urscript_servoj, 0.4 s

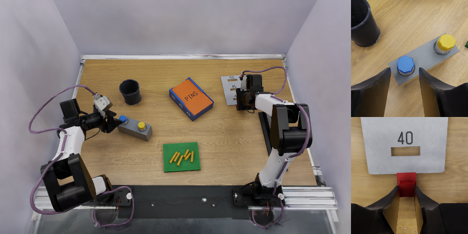R joints 2 107 62 -11 -1 -2, 422 -287 23, 57 4 -82, 8 -100 0, 22. L joints 21 72 38 -18 61 47, 298 273 134, 59 -71 -39, -77 -64 1, 43. Camera -172 17 979, 49 1 -87, 0 -100 -1
servoj([0.0287, 1.8615, 1.0841, -0.1846, -0.0177, -0.0434]) # right
rq_move(190) # right
servoj([0.3654, 1.2511, 0.6697, -0.3067, 1.0665, 0.8143]) # left
rq_move(127) # left

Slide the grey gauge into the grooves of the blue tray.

servoj([0.0216, 1.7969, 1.1539, -0.3397, -0.0197, -0.0502]) # right
rq_move(254) # right
servoj([0.3654, 1.2511, 0.6696, -0.3067, 1.0665, 0.8135]) # left
rq_move(126) # left
